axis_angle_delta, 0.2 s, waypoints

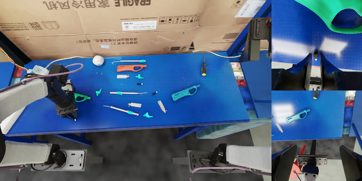R 274 -350 320, 48 0 -88, 0 -100 0, 87. L 183 285 13, -1 -1 -100, 29 -96 0, 16. Camera 0 -5 702, 41 2 -91, 1 -100 -1

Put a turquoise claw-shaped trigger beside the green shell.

right position: 0.0 0.0 0.0
left position: 1.1 -0.2 1.6; rotation: -0.11 -0.99 0.09 5.4; gripper: 1.6
